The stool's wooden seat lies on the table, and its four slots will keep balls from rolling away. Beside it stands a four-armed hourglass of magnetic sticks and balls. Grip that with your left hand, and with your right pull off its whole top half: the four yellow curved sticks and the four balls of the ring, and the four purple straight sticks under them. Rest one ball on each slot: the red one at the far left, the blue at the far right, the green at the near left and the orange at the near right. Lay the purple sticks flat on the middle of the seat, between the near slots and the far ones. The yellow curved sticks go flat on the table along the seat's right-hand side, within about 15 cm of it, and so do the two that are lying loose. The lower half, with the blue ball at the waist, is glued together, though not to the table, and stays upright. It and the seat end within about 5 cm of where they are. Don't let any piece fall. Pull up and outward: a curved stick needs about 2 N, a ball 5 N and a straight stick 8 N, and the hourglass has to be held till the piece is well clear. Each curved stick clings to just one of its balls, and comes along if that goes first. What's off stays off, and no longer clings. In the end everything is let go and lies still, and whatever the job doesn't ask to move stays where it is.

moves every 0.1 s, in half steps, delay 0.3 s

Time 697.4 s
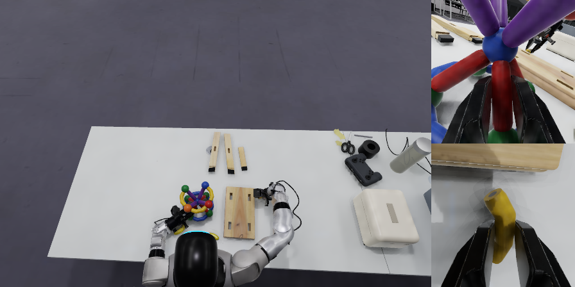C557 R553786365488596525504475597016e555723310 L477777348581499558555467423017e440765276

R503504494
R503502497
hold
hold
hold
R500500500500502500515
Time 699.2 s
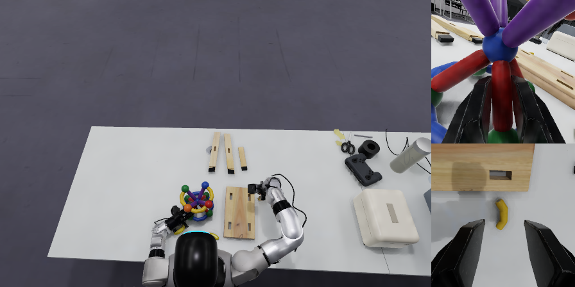C557 R543761358491598518506482598036e558709305 L477777348581499558555467423017e440765276

R426462476492498497500
R427466475492498497500
R427466475492496497500
R424470475493496498500
R424472475494494497500
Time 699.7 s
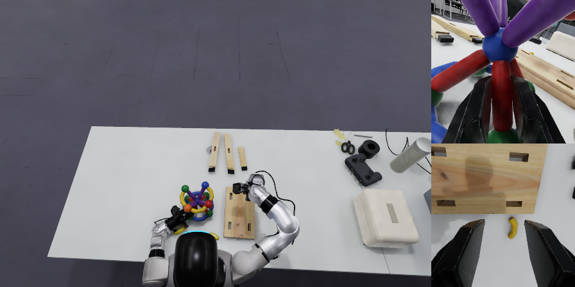C557 R527753352493599509504491599036e553704310 L477777348581499558555467423017e440765276

R424476475494494497500
R423476476496492498500
R424480475496492498500e444468522
R422482475497490497500e440466518
R424490475496490496500
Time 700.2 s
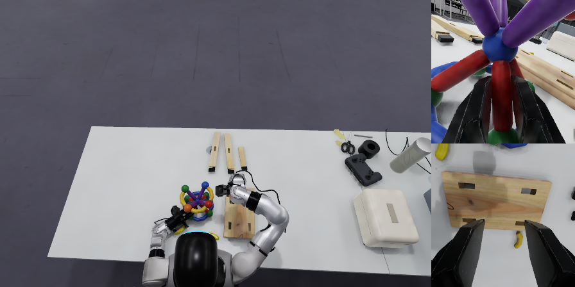C557 R510748347496600504499496600036e543700317 L477777348581499558555467423017e440765276

R426496476496490496500
R426496479497488497500
R421496480500486497500
R428506482501488499500
R435512484503488500500
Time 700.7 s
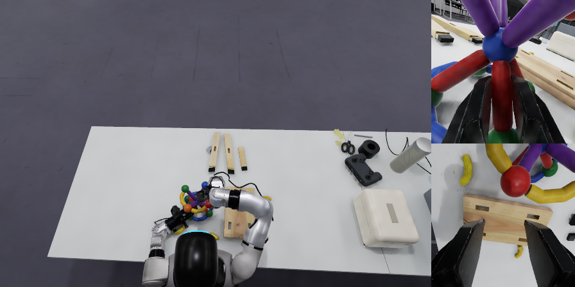C557 R493746341499600500488500599036e529696321 L477777348581499558555467423017e440765276

R461506493503494503500e465492497
R473514498501496501500e477496499
R482524498
R486524499
R493518501
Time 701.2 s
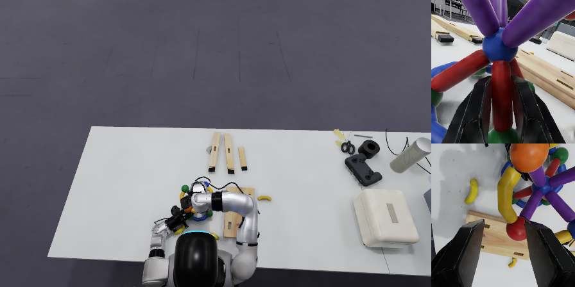C557 R482747337500600500481500598036e518696323 L477777348581499558555467423017e440765276

R494518503
R493514501
R492512500
R493512501
R496510501e496496498
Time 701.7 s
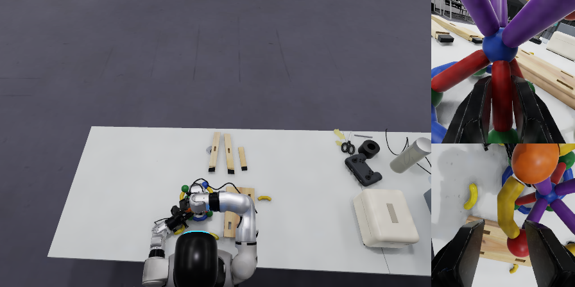C557 R481753337501600499481501598036e517698324 L477777348581499558555467423017e440765276

R494508503e497494497
R497512500
R497510503
R497510500
R496512501
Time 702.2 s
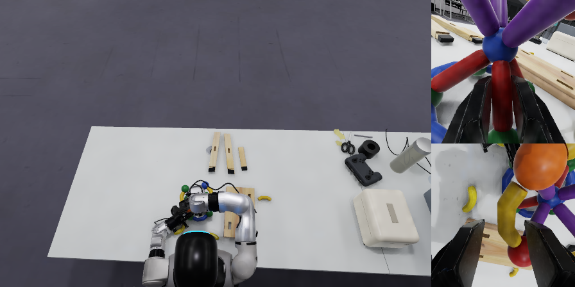C557 R480755337500600499481501598036e516699324 L477777348581499558555467423017e440765276

R497512500
R496504501
hold
hold
hold
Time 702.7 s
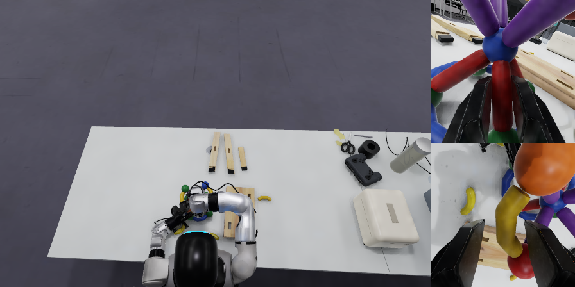C557 R480758337500600499481501598036e516700324 L477777348581499558555467423017e440765276

hold
hold
hold
hold
hold
hold
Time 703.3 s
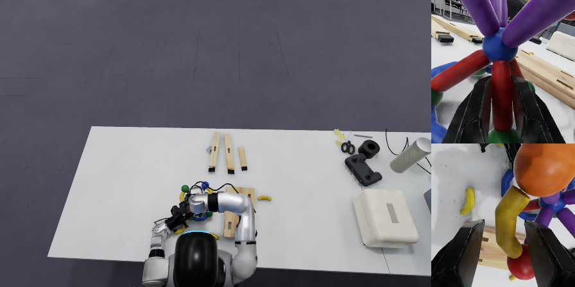C557 R480758337501600500481500598036e516701324 L477777348581499558555467423017e440765276

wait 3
R500500500500498500463
R500498503500498500463
R501496501500500500477
R503494500501500499485
R504484496501500499485
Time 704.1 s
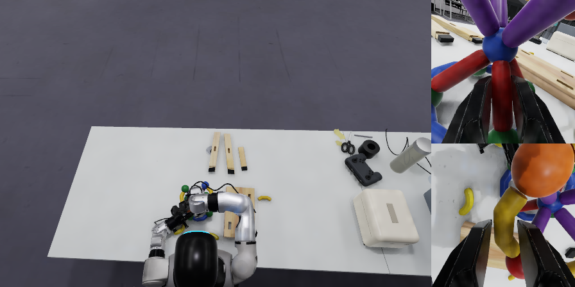C557 R480757337500600500480500598016e516700324 L477777348581499558555467423017e440765276

R504474493500500500485
R506458486
R511448482
R535456481e533454477
R558472487e553464478
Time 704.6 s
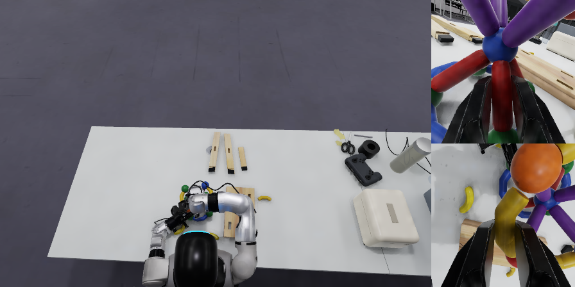C557 R480753337500600502480498598016e518697323 L477777348581499558555467423017e440765276

R577498491493500498490
R579514494493498498490
R579524497493496501490
R578526501494494503490
R575530504493492504490
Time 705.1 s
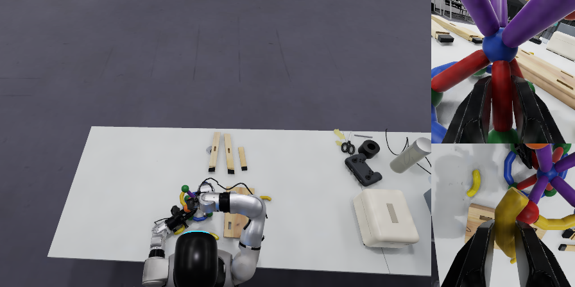C557 R491746336498600501481498598016e528691318 L477777348581499558555467423017e440765276

R575530507494492503490
R575534510494492503490
R572536510496494501490
R570540511496494501490
R569540512497494500490
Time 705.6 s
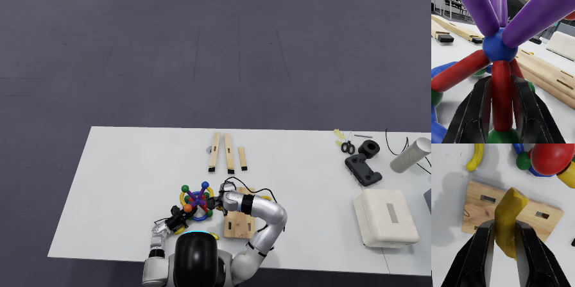C557 R508750338494600499479500598016e544694313 L477777348581499558555467423017e440765276

R569540515
R567542517
R566542518
R567544519499498496490
R566542518500498494490
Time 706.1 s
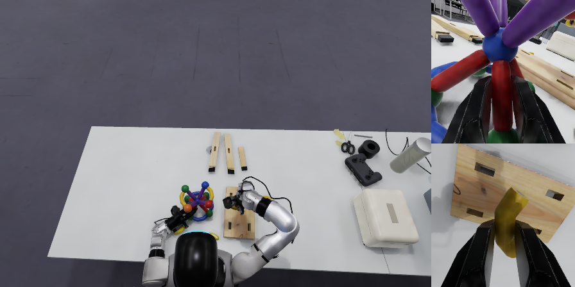C557 R523758342493600497476501597016e553699308 L477777348581499558555467423017e440765276

R567544517502500493490
R567544517503502494490
R569546515504502493490
R566546515503502494490
R565546514503502494490
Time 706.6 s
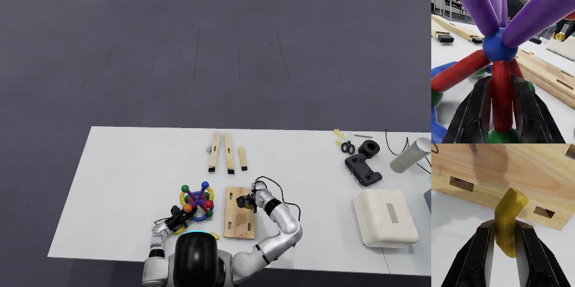C557 R537768346497600498476501597016e556704306 L477777348581499558555467423017e440765276

R556544510
R549542509
R535540505
R528536504
R517532501
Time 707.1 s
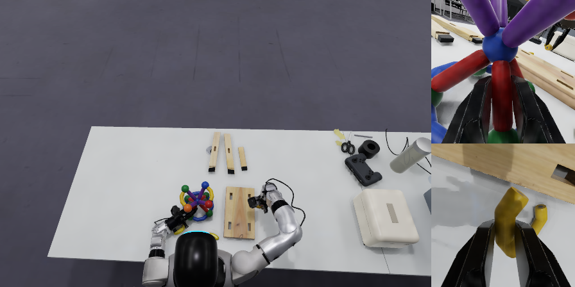C557 R550777349500600501477499597016e556708307 L477777348581499558555467423017e440765276

R513530499
R507526496
R506522495
R506516495e503516497
R504516493e503516497
